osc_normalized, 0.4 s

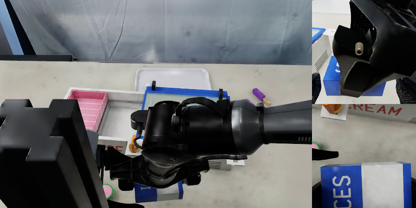R 143 -42 137, 33 6 -94, 13 -99 -2, 88. L 130 0 131, 12 -96 -27, -99 -12 -2, 88. Camera -157 -48 592, 75 2 -66, 3 -100 0

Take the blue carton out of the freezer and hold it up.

[0.000, 0.000, 0.000, 0.000, 0.000, 0.000, 0.07, 0.004, -0.062, -0.025, 0.000, 0.000, 0.000, -0.77]
